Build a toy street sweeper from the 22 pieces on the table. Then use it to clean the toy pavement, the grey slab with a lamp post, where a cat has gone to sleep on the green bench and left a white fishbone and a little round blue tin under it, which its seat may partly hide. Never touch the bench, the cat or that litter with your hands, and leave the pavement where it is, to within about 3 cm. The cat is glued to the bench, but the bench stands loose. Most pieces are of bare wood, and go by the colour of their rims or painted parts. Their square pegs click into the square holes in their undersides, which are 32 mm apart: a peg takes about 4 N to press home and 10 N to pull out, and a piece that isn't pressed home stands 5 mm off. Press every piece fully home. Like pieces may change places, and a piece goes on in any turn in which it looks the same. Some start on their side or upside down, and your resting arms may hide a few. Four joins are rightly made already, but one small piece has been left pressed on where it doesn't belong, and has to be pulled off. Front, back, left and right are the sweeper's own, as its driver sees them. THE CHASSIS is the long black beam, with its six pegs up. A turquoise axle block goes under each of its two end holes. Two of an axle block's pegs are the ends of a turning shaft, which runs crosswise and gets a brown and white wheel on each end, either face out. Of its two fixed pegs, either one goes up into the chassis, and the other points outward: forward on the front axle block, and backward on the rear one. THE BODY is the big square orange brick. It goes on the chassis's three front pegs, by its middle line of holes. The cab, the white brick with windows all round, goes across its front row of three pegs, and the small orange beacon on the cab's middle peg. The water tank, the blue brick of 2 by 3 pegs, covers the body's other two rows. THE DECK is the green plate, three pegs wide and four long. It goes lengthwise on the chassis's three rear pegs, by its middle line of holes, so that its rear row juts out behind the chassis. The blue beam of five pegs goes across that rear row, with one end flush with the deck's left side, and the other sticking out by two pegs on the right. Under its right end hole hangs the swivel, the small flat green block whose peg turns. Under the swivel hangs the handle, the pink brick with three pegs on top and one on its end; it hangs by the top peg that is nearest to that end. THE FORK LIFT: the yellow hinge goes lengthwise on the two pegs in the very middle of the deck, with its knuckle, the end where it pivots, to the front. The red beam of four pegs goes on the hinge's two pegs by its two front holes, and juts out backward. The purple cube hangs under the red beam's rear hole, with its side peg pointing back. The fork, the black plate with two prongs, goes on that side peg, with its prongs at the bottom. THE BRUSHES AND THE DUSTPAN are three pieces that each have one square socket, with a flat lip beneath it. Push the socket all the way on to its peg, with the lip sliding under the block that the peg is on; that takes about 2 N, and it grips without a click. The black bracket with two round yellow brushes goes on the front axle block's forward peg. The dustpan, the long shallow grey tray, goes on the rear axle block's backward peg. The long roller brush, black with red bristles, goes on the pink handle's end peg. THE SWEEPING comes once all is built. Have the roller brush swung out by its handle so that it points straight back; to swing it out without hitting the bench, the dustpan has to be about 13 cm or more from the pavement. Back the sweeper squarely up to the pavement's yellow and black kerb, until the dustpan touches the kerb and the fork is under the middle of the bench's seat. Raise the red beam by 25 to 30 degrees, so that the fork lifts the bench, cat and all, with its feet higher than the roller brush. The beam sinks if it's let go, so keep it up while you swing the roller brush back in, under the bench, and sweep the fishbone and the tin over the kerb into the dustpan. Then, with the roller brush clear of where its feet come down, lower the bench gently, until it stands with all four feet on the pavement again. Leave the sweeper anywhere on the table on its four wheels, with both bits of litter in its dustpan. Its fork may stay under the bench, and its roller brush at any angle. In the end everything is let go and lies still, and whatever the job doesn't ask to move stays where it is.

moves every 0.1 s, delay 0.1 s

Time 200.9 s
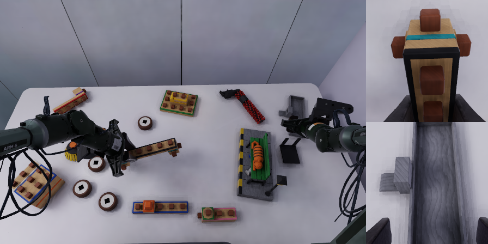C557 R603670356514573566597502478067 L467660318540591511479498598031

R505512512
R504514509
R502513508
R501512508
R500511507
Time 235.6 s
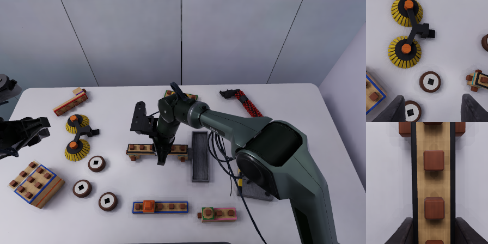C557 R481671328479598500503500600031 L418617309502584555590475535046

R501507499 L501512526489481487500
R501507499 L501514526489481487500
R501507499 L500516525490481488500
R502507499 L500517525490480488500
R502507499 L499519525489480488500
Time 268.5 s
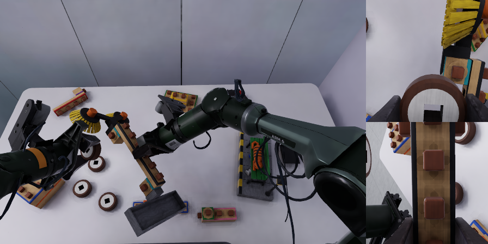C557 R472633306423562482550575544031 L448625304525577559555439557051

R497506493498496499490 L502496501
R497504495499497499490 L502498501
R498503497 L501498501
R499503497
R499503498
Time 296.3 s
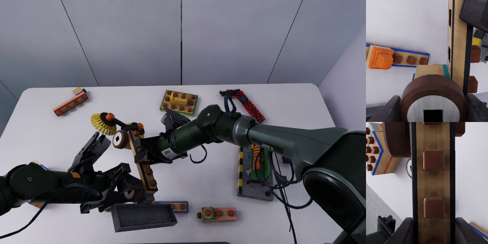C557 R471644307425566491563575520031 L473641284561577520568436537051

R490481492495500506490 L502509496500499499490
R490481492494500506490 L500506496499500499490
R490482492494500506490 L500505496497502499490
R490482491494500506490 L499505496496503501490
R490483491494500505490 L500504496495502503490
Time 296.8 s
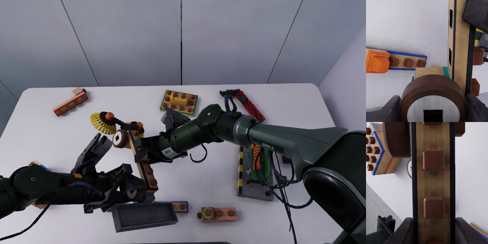C557 R471644308425565491563575520031 L474642284563575521567434536051

R490483492494500505490 L500503496497500504490
R490483492494500505490 L500503496498499504490
R493488493496500504490 L500504496499500502490
R494491495497500503490 L500504497
R496494496498500502490 L499503497500501500490
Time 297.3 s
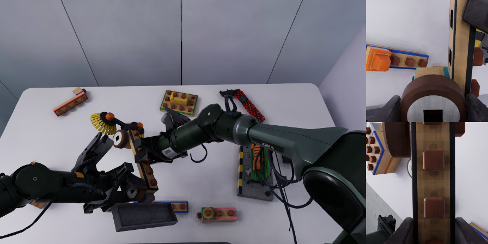C557 R471644307425565490563575520031 L474642284561577520568437537051

R497495497499500501490 L499503498
R498498498 L499502498
R498499498499500500490 L499502498499500499490
R499500499 L498500498
R500502499500500499490 L496497498
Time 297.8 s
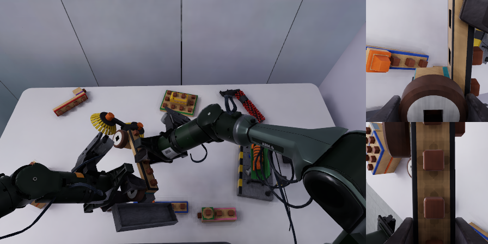C557 R471644307425565490563575520031 L474642284561576520568436536051

L496497497
L497498497
L498498498
L498498498
L498498498
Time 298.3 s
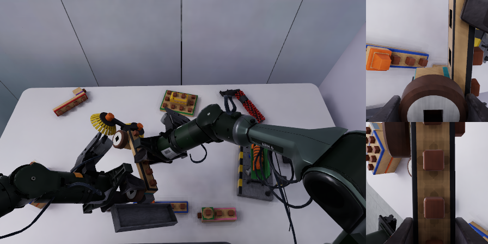C557 R471644307425565490563575519031 L474642284562576519568436537051

L498498498
L499499498
R502501501 L499499499
R502501502
R502501502
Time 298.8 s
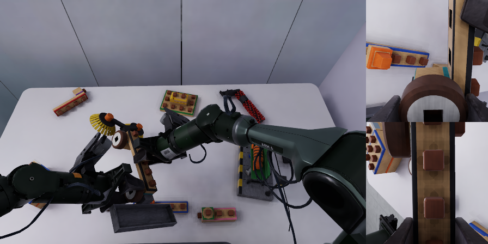C557 R471644307425565490563575519031 L473641284562576519568436537051

R502502501
R502502501
R502502501
R502502501
R502502501
R502502501
R501502501
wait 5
L500500500500500500516
L500500500500500500516
L500500500500500500513
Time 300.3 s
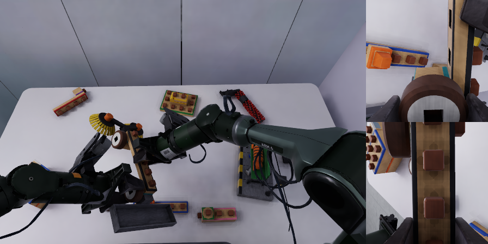C557 R471644307425565490563575520031 L473641283562576519568436537059

hold
hold
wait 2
L493492498
L485483496
L483470495502501499500
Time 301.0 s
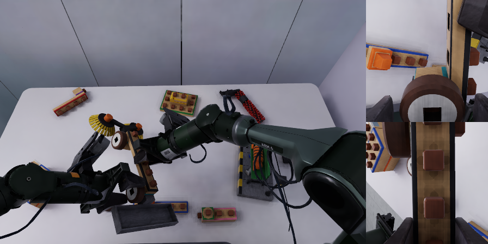C557 R471644307425566490563575521031 L472640284562576520567436537066

L485461497505502498500
L491467500505502498500
R504482503503502502490 L488458500509503500500
R507464505505504503490 L484446500513504502500
R512450507511505503490 L470446503515501508500
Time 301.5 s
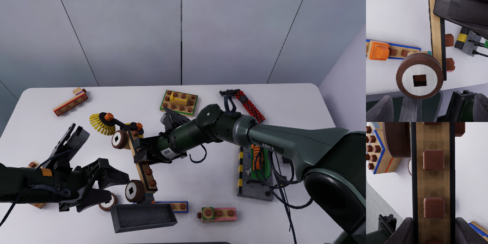C557 R471642307425565491563575520031 L465626282563574524568433530066

R516444507516504502490 L460455505514497514500
R519450507520502500490 L456476513509491517500
R521458506521500498490 L456490519506488518500
R517473505517500497490 L468497518503490513500
R516478506518500496490 L470505518500491513500
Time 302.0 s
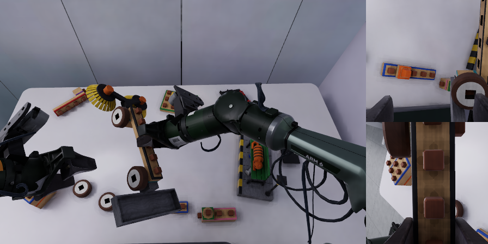C557 R477622309422563506561572533031 L450614286546580538578443526066

R517480506519499496490 L470512519497490514500
R514482506517499496490 L474513517497491512500
R514481507519498496490 L475520515493492512500
R514481508521498495490 L475525514491493512500
R513483508519498495490 L478523512491494511500
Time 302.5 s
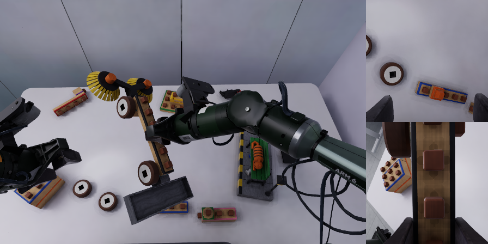C557 R482616311425564517563562547031 L438619291526588539583459538066

R512483508520498495490 L479528510490495511500
R512483507521498494490 L480533507488495511500
R510484507520498495490 L482533506488496510500
R509484507519497495490 L484536508489497509500
R509484508519497495490 L486539510490497509500
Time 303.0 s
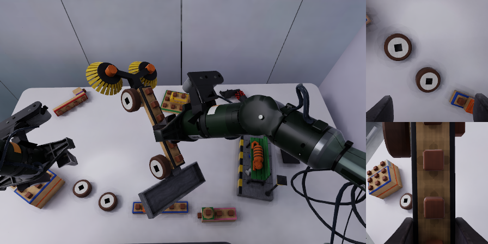C557 R487611313428564528565547560031 L430631293510596524585479548066

R509484508519497494490 L487542513491497509500
R507486507516498496490 L491531511494498506500
R507485507516498496490 L494532509495499504500
R507485507517498496490 L496536508495500504500
R508483508519498495490 L496544508493500504500
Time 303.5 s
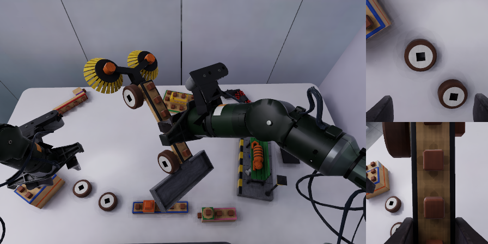C557 R490608315430563535565533569031 L426645295501599512585493552066

R506485508517498496490 L496534507495500503500
R506484508517498496490 L498534504496500502500
R506483508518498496490 L500537502495500501500
R506481508519497495490 L500544500494500501500
R505483508517498496490 L500534501496500501500
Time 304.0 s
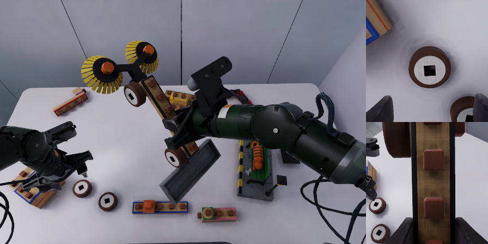C557 R493606316433561543563517575031 L425660296497600503585501552066

R506481508519497495490 L501519502
R507479508523496494490 L500508502
R508476509527495492490 L500504502
R508474509528495491490 L500504501
R507473509528495491490 L500504501
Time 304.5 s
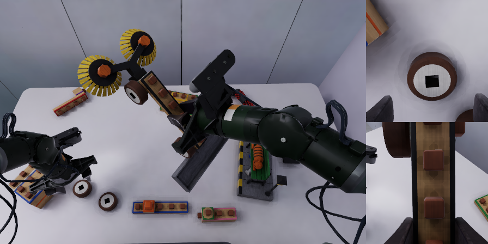C557 R496602318435556551559495581031 L425665296497600501585503552066

R506473508528495491490 L500504501
R505473507529494491490 L500503501
R504473506529494491490
R502473505528493490490
R501473504528493491490
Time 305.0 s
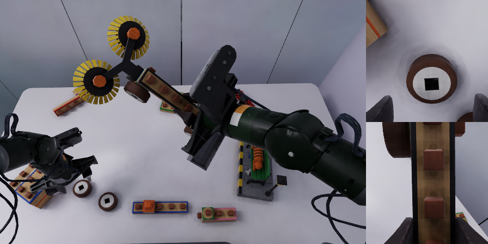C557 R498597320437549561548463579031 L425666296496600501585503552066

R500472503528493491490
R500472502528493491490
R499472502528493491490
R498473501528493491490
R497473499528493491490
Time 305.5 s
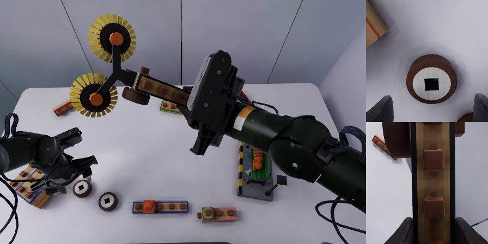C557 R499592321437540567532435569031 L425666296496600501585503552066

R495473498528493491490
R494474497528492491490
R493474496527492490490
R492475495527491490490
R491476493527491491490
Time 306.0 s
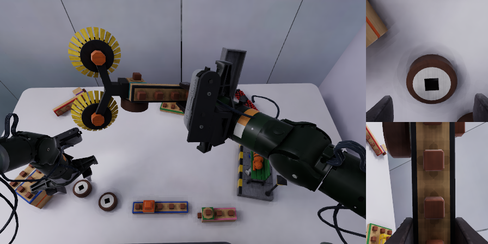C557 R498588321436530571513414549031 L425666296496600501585503552066

R490477492527490491490
R488478491527490491490
R487479490526490491490
R486480489526489491490
R485483488526489491490
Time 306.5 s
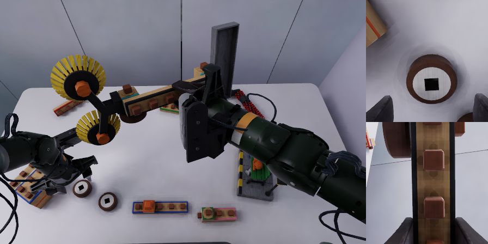C557 R495585319432522570493403524031 L425666296496600501585503552066

R484485487525489491490
R483488487525488490490
R482491487524488490490
R480495486524487490490
R478498485523487489490
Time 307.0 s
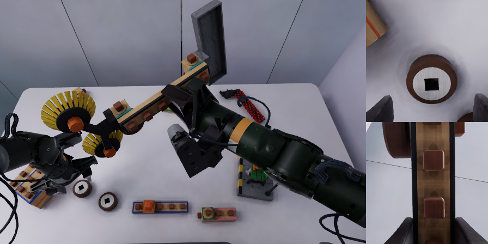C557 R491584315426514566476403494031 L425666296496600501585503552066

R477502485522486489490
R477504485522486489490
R476510484522485489490
R474514484521484489490
R473521486519484489490
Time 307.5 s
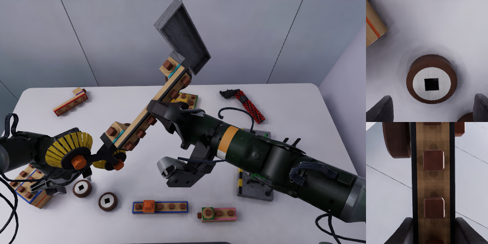C557 R484590312419514557462414466031 L425666296496600501585503552066

R473526487517484489490
R479520489513487493490
R481522493508490495490
R483522495506491496490
R484522497505492496490
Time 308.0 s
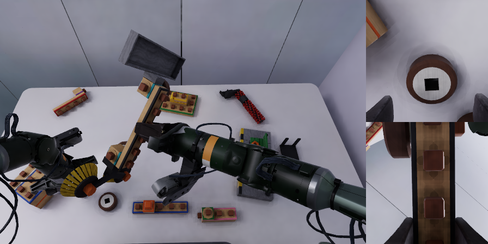C557 R477603309414519547455427448031 L425666296496600501585503552066

R488512497503494499490
R491508498502495500490
R492506499501496502490
R492507500501496502490
R493506500501497502490
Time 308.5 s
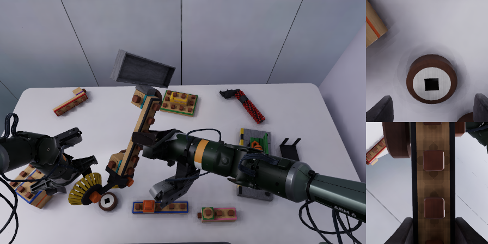C557 R474612309413524544453430446031 L425666296496600501585503552066

R494503500500497502490
R494501499500498502490
R494500499500498503490
R494500499501497503490
R494500499501497503490
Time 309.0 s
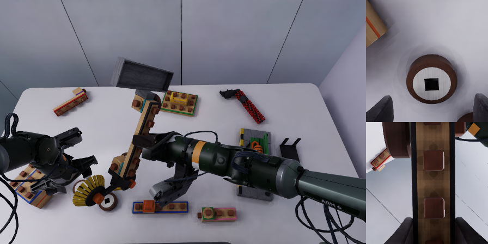C557 R473617311414527543451430447031 L425666296496600501585503552066

R494497498501497503490
R495494497501498503490
R495492497501498504490
R495492497502497504490
R495492497502497503490
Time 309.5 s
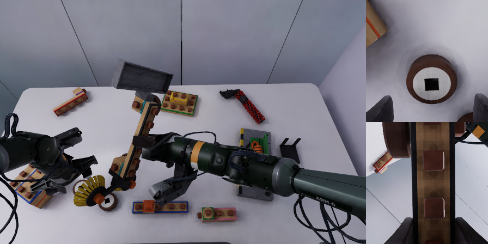C557 R473618311414528543451430448031 L425666296496600501585503552066

R495492496502497503490
R496493497502498503490
R497494498501498502490
R498496498
R499498499
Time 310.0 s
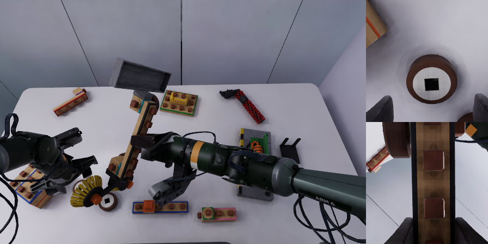C557 R472617310413525541454430446031 L425666296496600501585503552066

R499498500
R499498501
hold
hold
hold
